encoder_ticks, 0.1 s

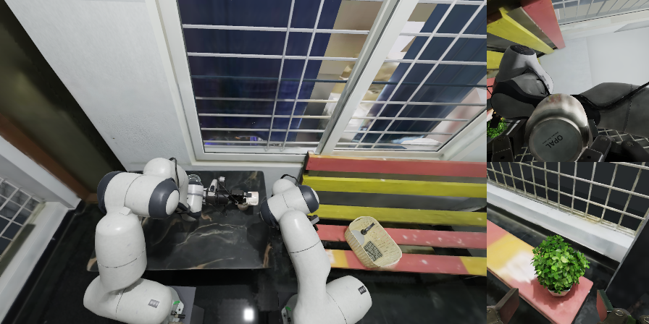R joints 28 66 -29 -108 6 122 143, 354 -450 -143, -68 -39 -62, -53 84 5, 88. L joints -8 29 -3 -131 -100 95 79, 461 -62 175, 1 -100 1, -15 1 99, 70. Camera -47 -20 1081, 64 0 -77, 4 -100 3
2362,2799,1714,816,2120,3438,3674,88,1951,2377,2012,560,908,3132,2942,70

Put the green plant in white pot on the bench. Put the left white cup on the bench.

2334,2683,1704,796,2178,3320,3630,88,1951,2377,2012,560,908,3132,2941,30
